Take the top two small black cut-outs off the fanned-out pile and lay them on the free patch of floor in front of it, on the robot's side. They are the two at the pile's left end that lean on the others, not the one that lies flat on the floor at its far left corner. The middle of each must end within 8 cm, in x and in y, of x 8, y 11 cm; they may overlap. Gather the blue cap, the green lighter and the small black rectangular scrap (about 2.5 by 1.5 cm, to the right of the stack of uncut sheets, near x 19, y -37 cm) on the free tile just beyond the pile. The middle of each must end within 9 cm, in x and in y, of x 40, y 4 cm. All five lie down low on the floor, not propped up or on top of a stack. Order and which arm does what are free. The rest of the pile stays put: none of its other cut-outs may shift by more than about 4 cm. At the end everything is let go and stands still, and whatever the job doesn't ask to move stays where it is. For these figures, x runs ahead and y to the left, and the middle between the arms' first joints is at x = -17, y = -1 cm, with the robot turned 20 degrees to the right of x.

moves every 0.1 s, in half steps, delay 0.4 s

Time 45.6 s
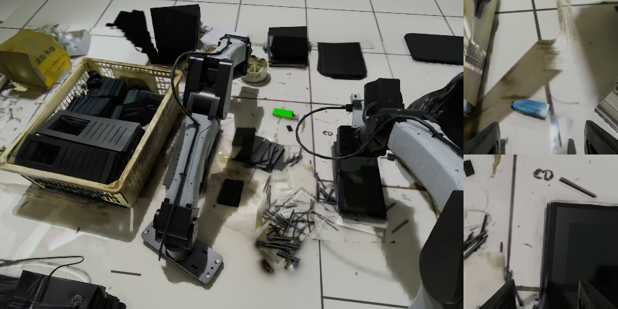C555 R575651361503589546600499495046 L470667436421557521524498597060

L480506493492500507500
L480506493492500507500
L480504493494500506500
L481504495494500506500
L480504493494500506500
L480502493494500506500
L480502493494500506500
L480502493494500506500
L480502493494500506500
L480502493494500506500
L480502493494500506500
L480502493494500506500
L484498496496500505500
L490494499
L496492500
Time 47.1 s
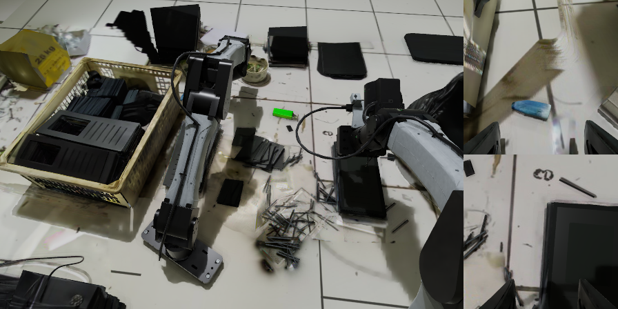C555 R575651361503589546600499495046 L469668435420557520524499597060

L500492500
L500492500
L500492500
L500492500
L500494500
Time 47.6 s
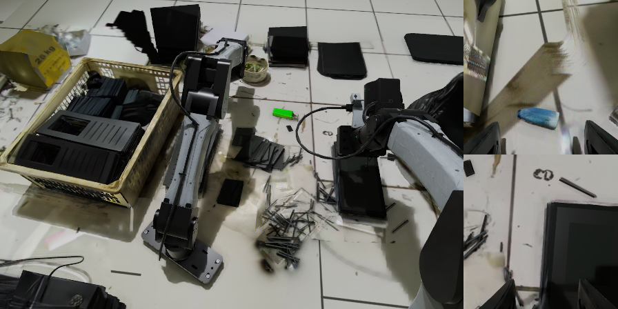C555 R575651361503589546600499495046 L467669435419555519524502597060

L501492502
L501492502
L501492502
L501492502
L487508505501502506500
L479520507501504509500
L471524503497504511500
L472520500495504512500
L477512500497504511500
L481508499496502509500
L485502497496502509500
L487502501500502507500
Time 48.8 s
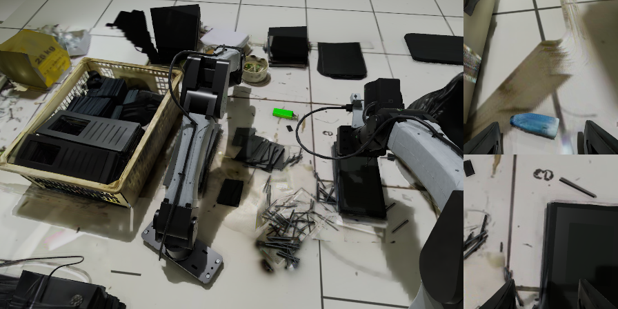C555 R575651361503588546600499495046 L464673436417552521525502597060

L488508500
L487510498
L487516498
L491514496495500496500
L494514494493500495500
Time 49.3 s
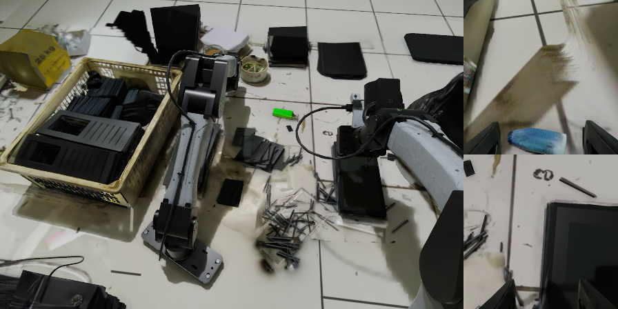C555 R575651361503588546600499495046 L461676436415547522527503596060

L496514493494500494500
L497516495494500494500
L499516494493500492500
L499514494493500492500
L499514494493500492500
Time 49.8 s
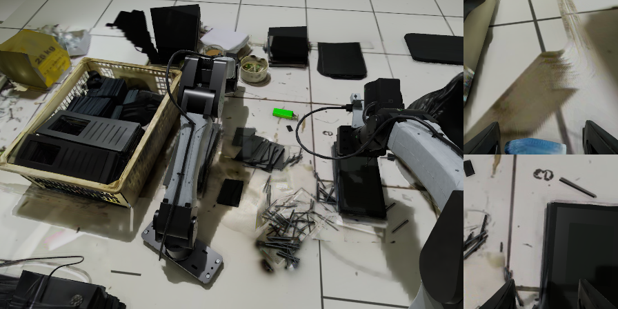C555 R575651361503588546600499495046 L460676437413544523527503596060

L497514495496500493500
L498514497496500493500
L499516494493500492500
L499516494493500492500
L499514494493500492500
L497514495493500492500
L498514497495500491494
L498512497496500493494
L500512496495500491488
L500512493493500492488
L500512496493500492488
L501512495496500493488
L501512497496500493488
L502512496496500493488
L502512496496500493494
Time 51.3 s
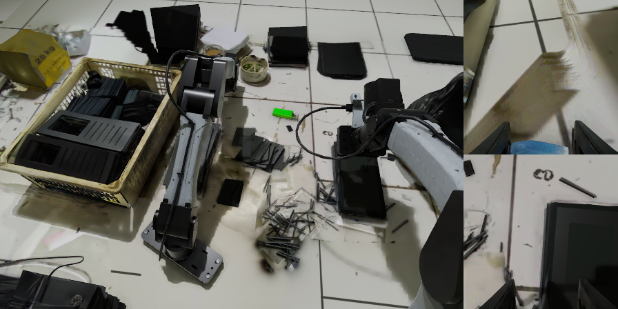C555 R575651361503588546600499495046 L459676437413544523527503596043

L502512496496500493494
L502512496496500493494
L501512497496500493504
L501512497496500493500
L502512496496500493500
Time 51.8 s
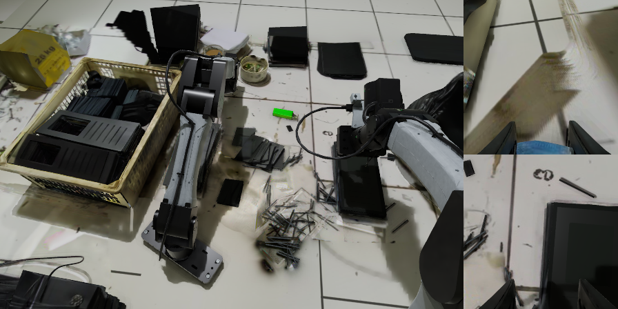C555 R575651361503588546600499495046 L459676437413544523527504596037

L502512496496500493500
L502512496496500493500
L502512496496500493500
L523482503499500491500
L542454508504500491500
L566434515512502489500
L579426517518502492500
L596422514523508492500
L599416515528512489500
L595444505519516489500
L594454499513518490500
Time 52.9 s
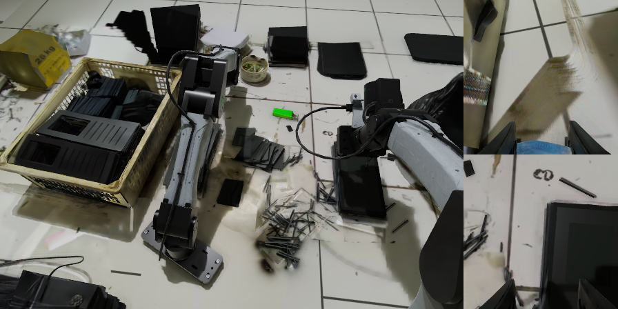C555 R575651361503588546600499495046 L462669435414548519527510596037

L595456496511522491500
L595464494508524491500
L597466493507526492500
L597464493507526492500
L596462491505528493500
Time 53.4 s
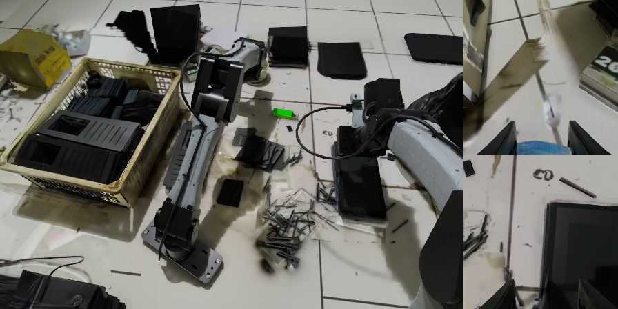C555 R575651361503588546600499495046 L480664435419550529537505593037

L596462486504528491500
L594460483504528491500
L596460482504528491500
L596460479505530493500
L594462476505530493500
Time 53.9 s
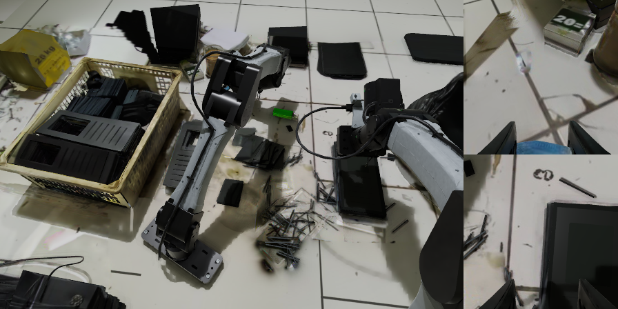C555 R575651361503588546600499495046 L498664432427554542552503586037

L592462472503530494500
L591462471502530492500
L585486475502528492500
L574504481501526495500
L556512484499522498500
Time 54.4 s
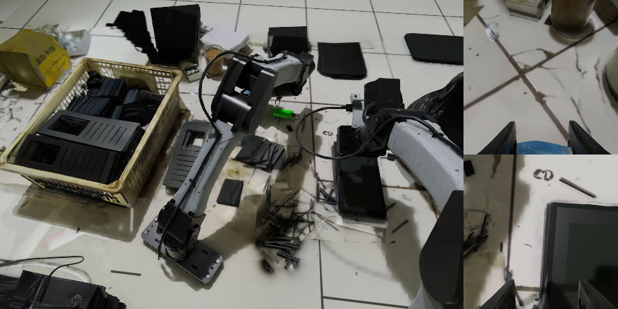C555 R575651361503588546600499495046 L516664428438557554567502574037

L532516495498516501500
L518518503498510501500
L510520506498508501500
L507526505499506503500
L505532501498506504500
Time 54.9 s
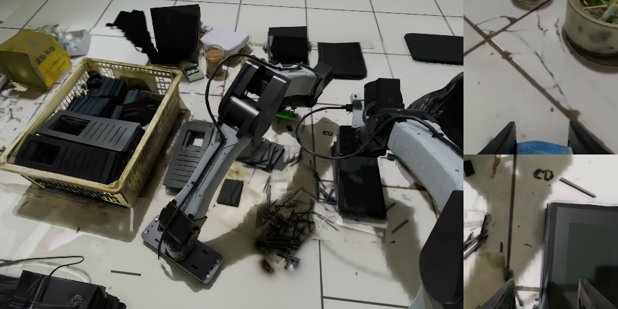C555 R575651361503588546600499495046 L529668424449560562578501563037

L504532502
L501530502
L499526505
L497526506
L493524508
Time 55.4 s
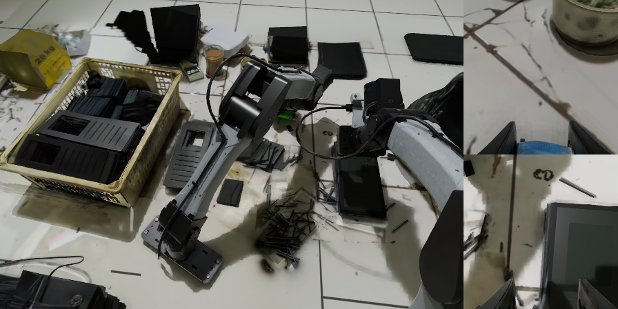C555 R575651361503588546600499495046 L531671425453560564581500559037

L495520503
L497516502
L500512500
L500510500
L500510500501500502522
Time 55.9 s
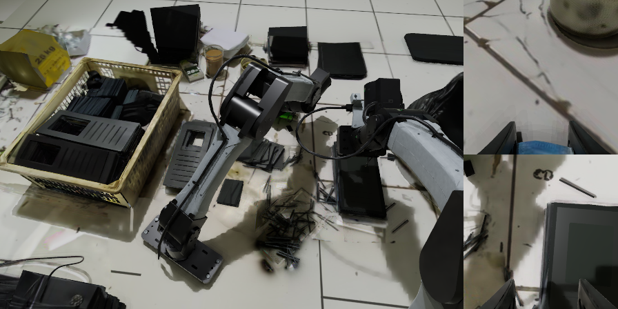C555 R575651361503588546600499495046 L531674426453560564581501559037

L500510500501500502522
L500510500501500502513
L500510500
L500510500
L500508500
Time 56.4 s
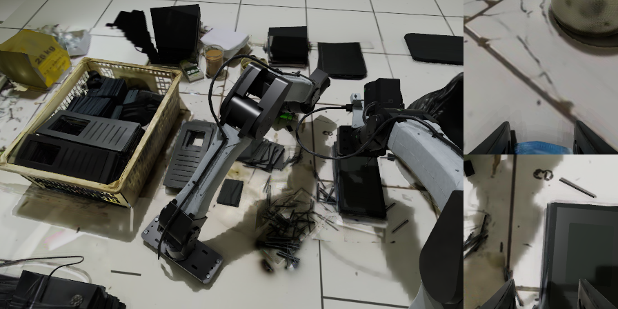C555 R575651361503588547600499495046 L531675426453560564581501559052

hold
hold
hold
hold
L509456499503500498500
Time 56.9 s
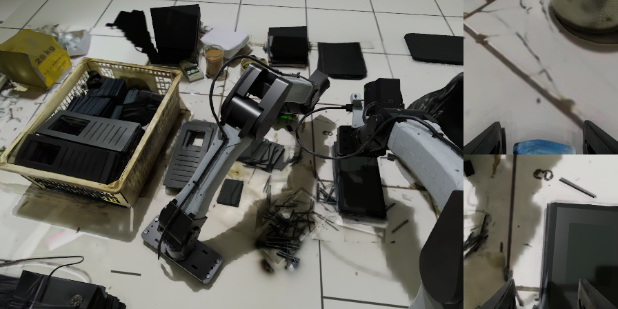C555 R575651361503588547600499495046 L531676426453560564581501558058

L521414500508500493500
L516374484506502490500
L514338476507504484500
L519350485511504480500
L509368479509508476500
L490404462497512479500
L474428446486518480500
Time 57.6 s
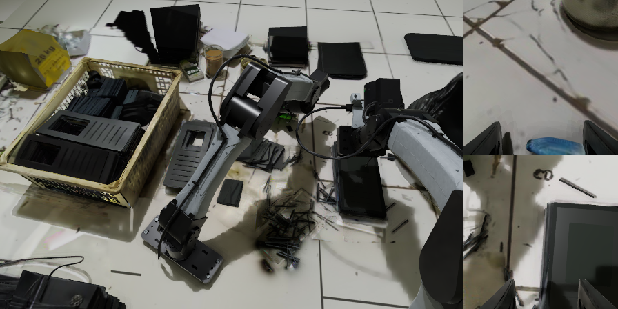C555 R575651361503588547600499495046 L528672423449561561581509558058

L474434446488520479500
L481444463492516482500
L481456467493514483500
L485468470492514486500
L484468468492514486500
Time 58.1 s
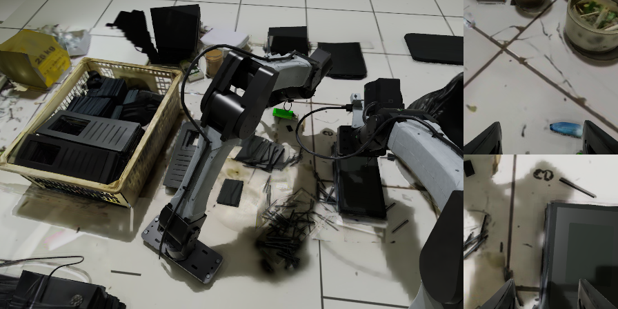C555 R575651361503588547600499495046 L526655416459567562585503553058

L489462476497512486500
L497462486502508487500
L500466493503506489500
L502476496502504492500
L501482497500502493500
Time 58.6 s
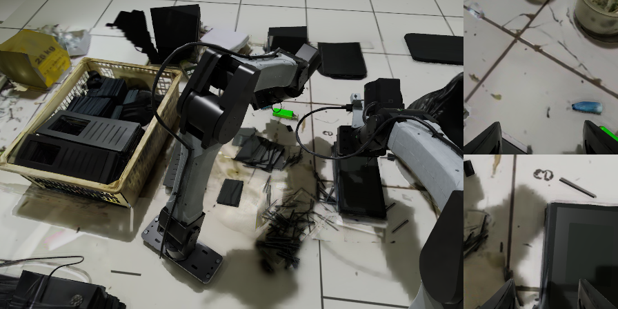C555 R575651361503588547600499495046 L521652409467573559589503546058

L502486499501500495500
L502490499
L502496499500500496500
L502498499
hold
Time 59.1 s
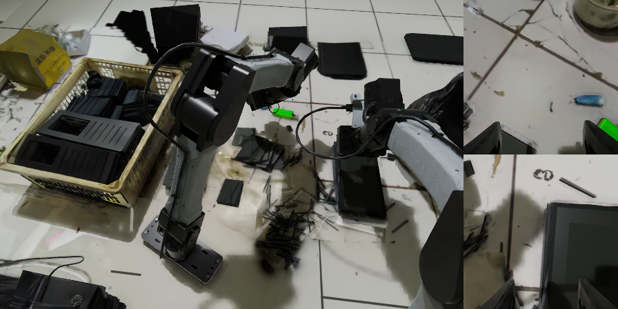C555 R575651361503588547600499495046 L520652408469575559590502544058

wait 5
L500496500
L500494500
L500494500
L498492501
L498492501
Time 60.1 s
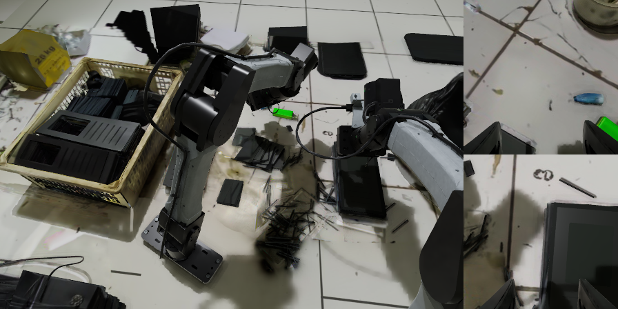C555 R575651361503588547600499495046 L521652408470576558590502544058

L500492500
L500492500
L500492500
L500492500
L500492500
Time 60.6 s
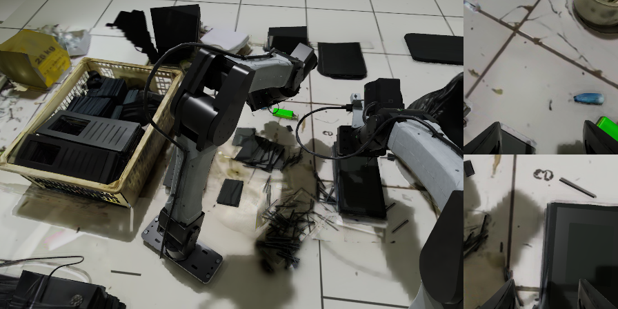C555 R575651361503588547600499495046 L521652408471576558590501544058

L500492500
L500492500
L500492500
L500494500
L500494500
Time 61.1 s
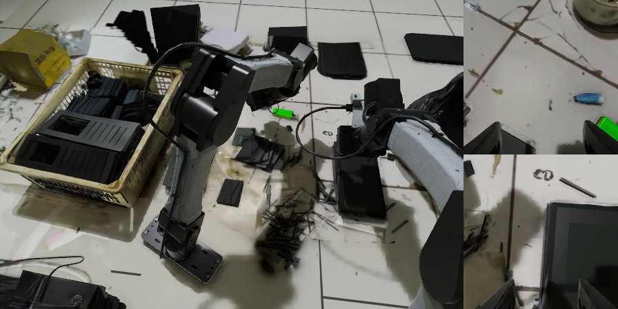C555 R575651361503588547600499495046 L521652408471576558590501544058

L500494500
L500494500
L500494500
